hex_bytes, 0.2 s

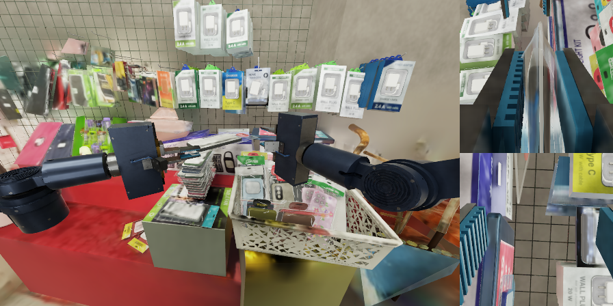R 106 133 461, -36 4 93, -4 -100 3, 44. L -89 145 368, 90 0 44, 0 100 1, 12. Base. Camera 690, 0 38 93, 100 0 0

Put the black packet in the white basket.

9F27C472F7BF9A97FC837800800800800800800FFB800800800
